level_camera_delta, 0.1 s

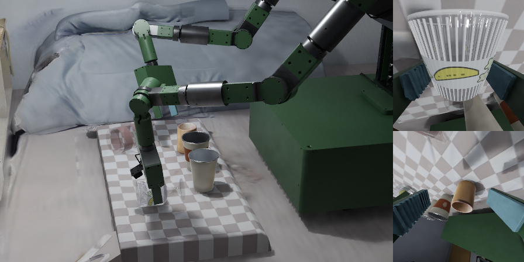R -96 798 1891, 28 85 -45, 50 27 82, 86. L -112 874 1530, 9 97 22, -24 -19 95, 68. Base. Camera 912, 0 41 91, 100 0 0

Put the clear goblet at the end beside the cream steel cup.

R486499496506480518501 L500500500500500500460 B500500500
